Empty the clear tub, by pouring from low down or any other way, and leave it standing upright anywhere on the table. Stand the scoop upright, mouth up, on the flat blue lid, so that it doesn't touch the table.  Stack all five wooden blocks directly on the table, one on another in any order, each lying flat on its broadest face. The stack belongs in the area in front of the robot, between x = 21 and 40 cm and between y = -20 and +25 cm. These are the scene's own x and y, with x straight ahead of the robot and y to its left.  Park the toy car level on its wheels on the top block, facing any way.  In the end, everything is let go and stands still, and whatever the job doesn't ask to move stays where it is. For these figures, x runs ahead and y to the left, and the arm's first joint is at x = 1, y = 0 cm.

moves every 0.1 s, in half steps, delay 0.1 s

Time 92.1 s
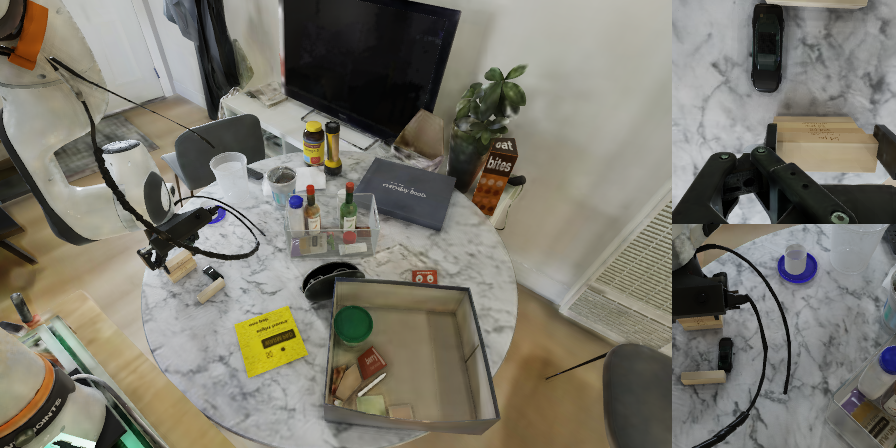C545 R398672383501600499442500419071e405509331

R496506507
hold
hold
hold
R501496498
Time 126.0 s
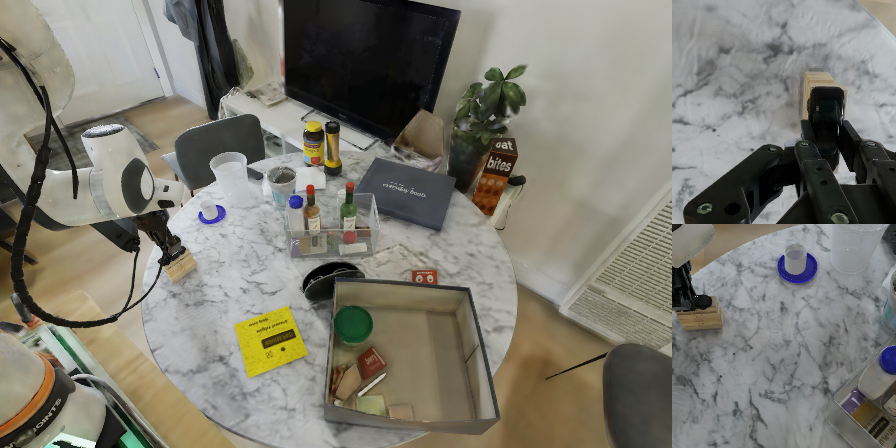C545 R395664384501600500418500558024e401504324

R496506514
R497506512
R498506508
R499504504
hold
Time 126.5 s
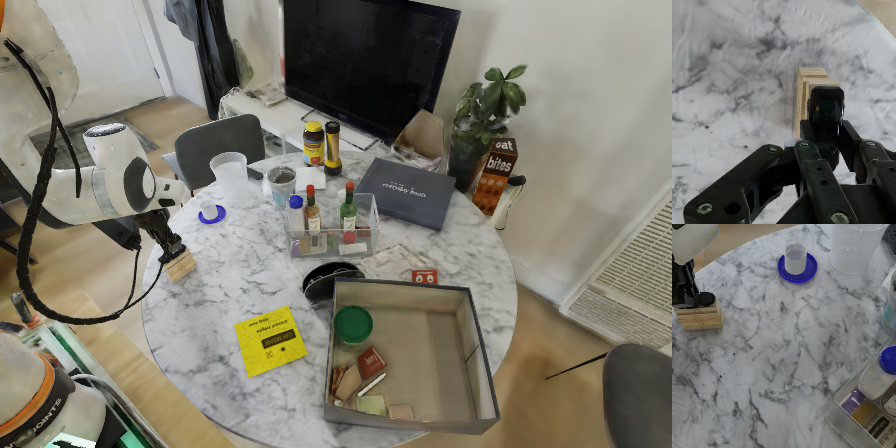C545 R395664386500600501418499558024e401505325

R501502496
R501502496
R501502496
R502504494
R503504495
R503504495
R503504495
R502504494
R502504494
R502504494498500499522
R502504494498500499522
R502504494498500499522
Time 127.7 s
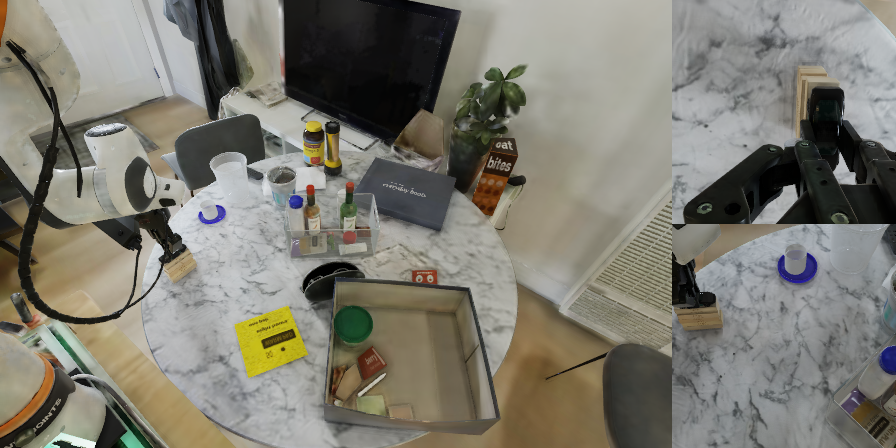C545 R395665387500600501418500558028e401505325

R503500497498500499515
R503496503501500498505
R503492505
R503492503
R502494501
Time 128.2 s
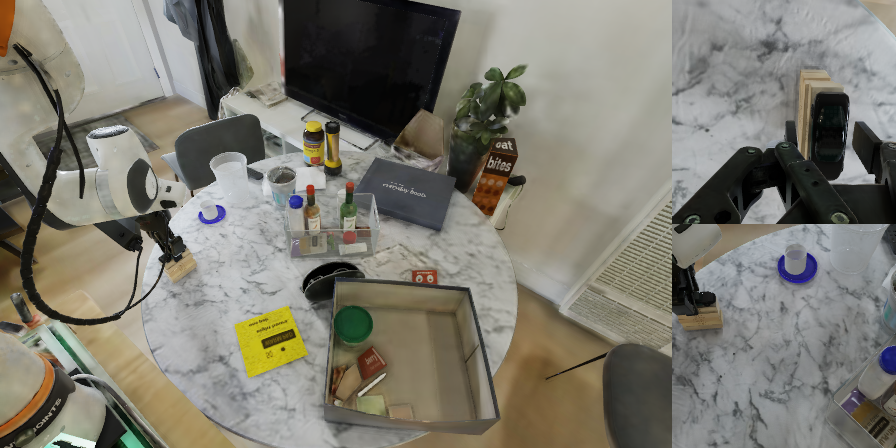C545 R395666386500600500418500558046e402506326

R502494499
R502494499
R502494499
R502494499
R501496496
R501498496
R499500496
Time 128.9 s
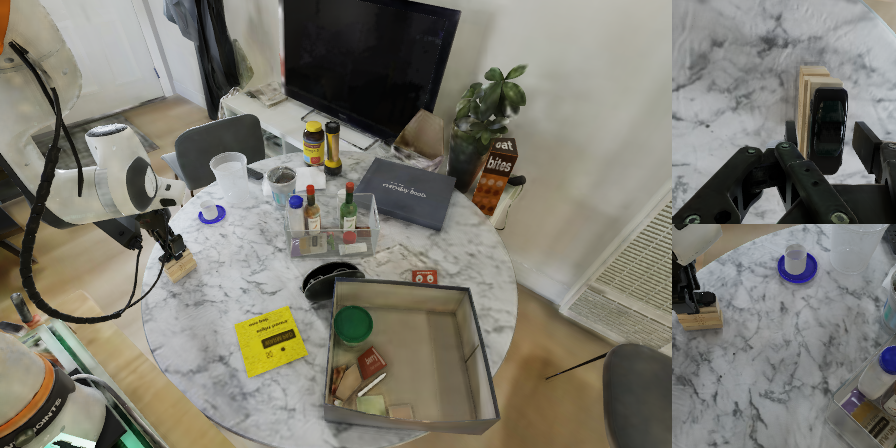C545 R395665387501600500418500558046e401505326

R499502496
R499502496
hold
hold
hold
hold
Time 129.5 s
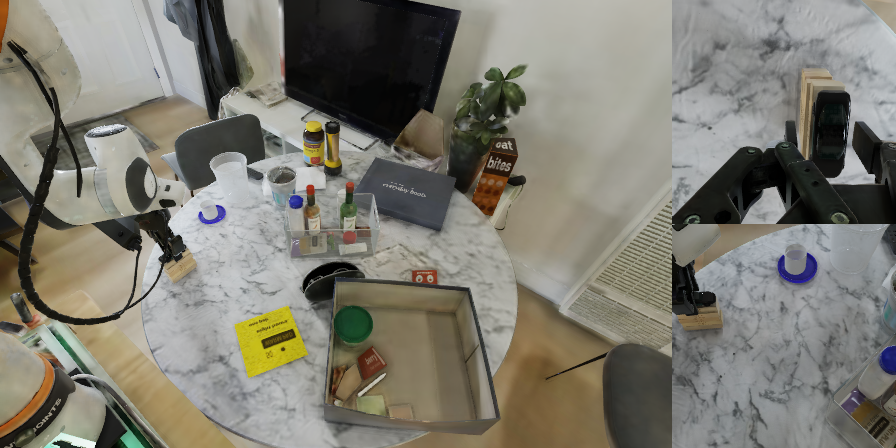C545 R395665386501600500418501558046e401505325

hold
R499494502
R499490502
R499476502
R501464504
R506440508
R513422512
R521414516
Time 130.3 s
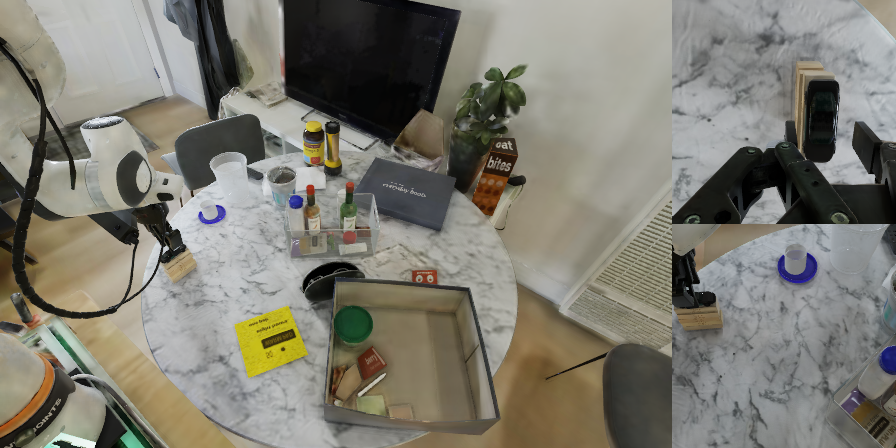C545 R395660388501600501419500559046e398503321

R523414516
R519432513498496499540
R513450512498496501540
R506472508499498504539
R501488504498498506529
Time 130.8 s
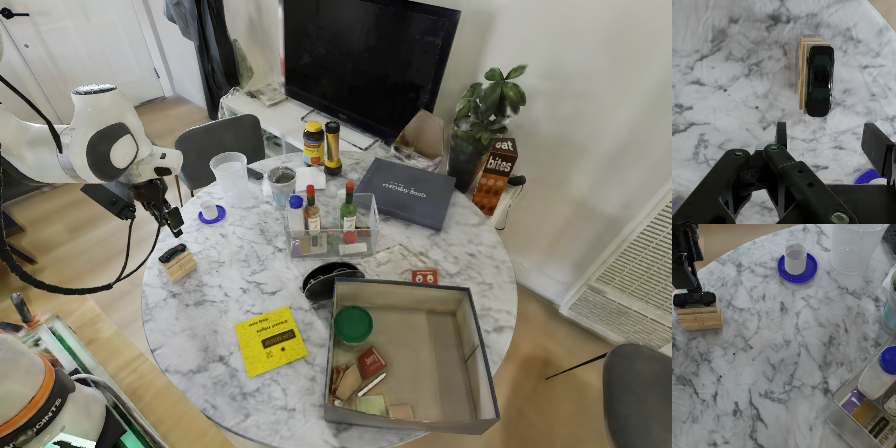C545 R399646391503600501419502559068e389498311

R497498503498498506520
R495502503497498505510
R495502503497498505500
R495502503497498505500
R497502505498498506500
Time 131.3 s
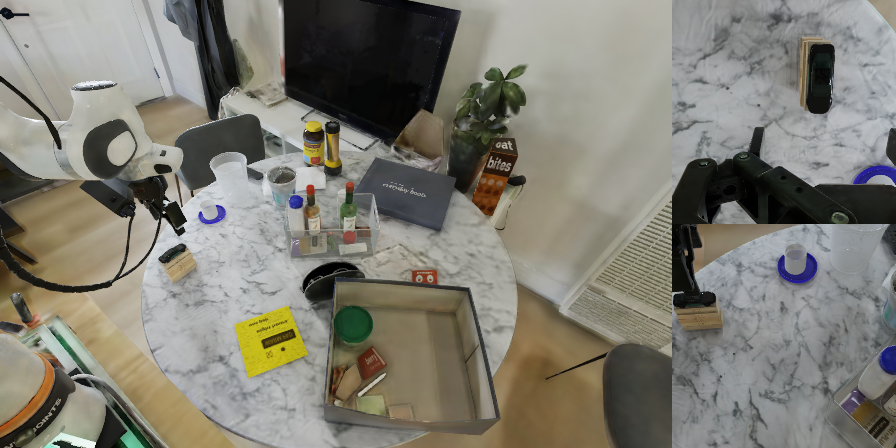C545 R399646390502600501419502559088e388498310

R498502506
R498502506
R497504503
R497504503
R498504501
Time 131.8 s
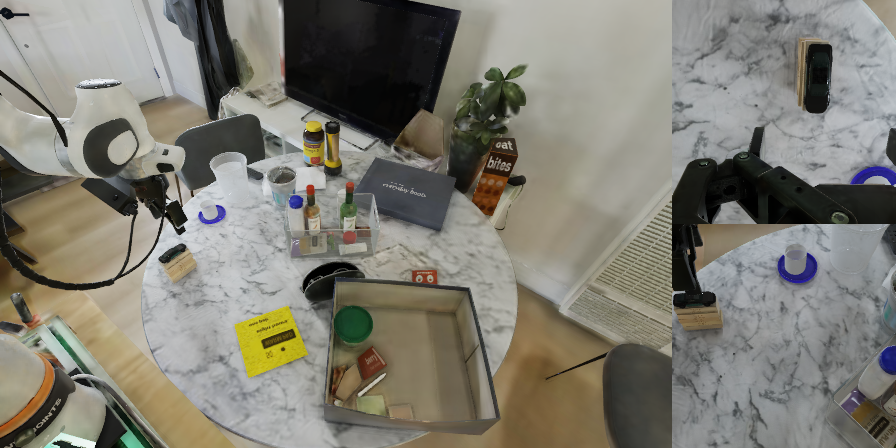C545 R399646391501600500419500558088e389498310

hold
hold
hold
hold
hold
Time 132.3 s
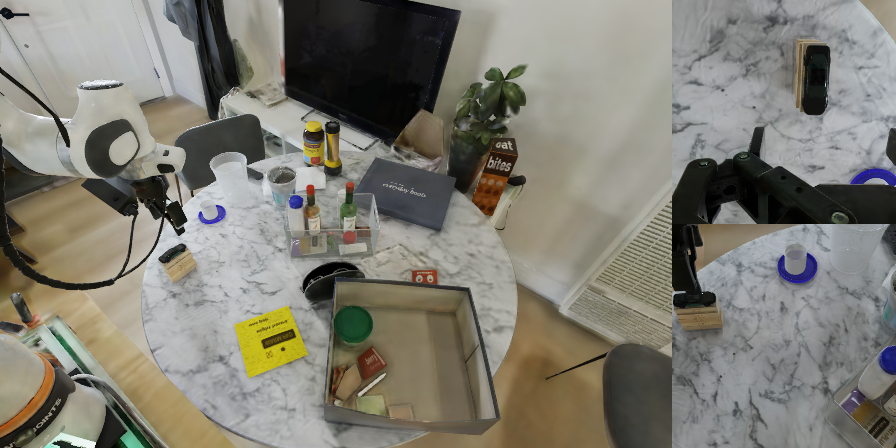C545 R399646391500600500419500558088e389498311

hold
hold
hold
hold
hold
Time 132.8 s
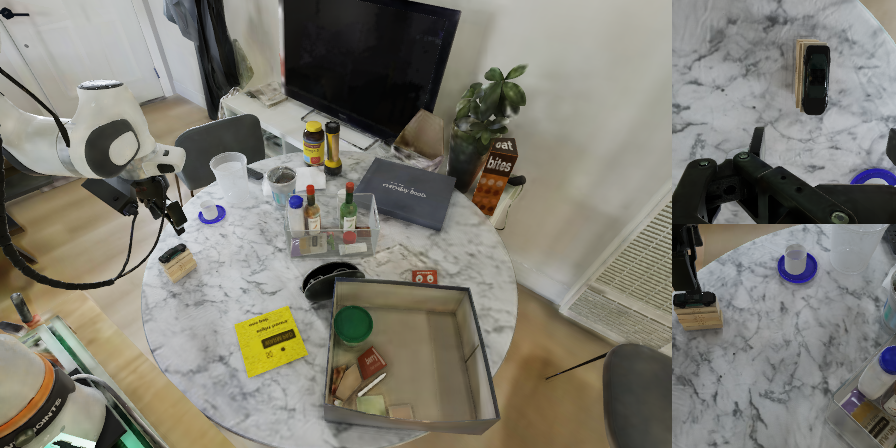C545 R399646391500600500419500558088e389498311

hold
hold
hold
hold
hold
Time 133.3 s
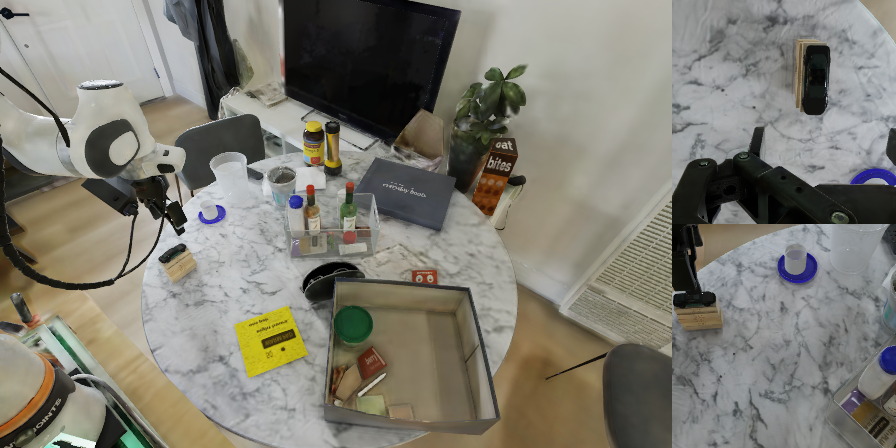C545 R399646391500600500419500558088e389498311

done
